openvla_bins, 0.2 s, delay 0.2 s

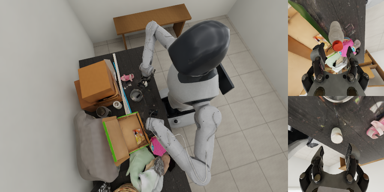R 18 -153 1149, -1 30 96, -84 -53 16, 72. L 70 247 920, 1 29 96, 99 15 -6, 65. Camera 1170, 0 -29 -96

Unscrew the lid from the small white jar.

127 131 139 128 128 128 143 128 128 127 128 128 128 139
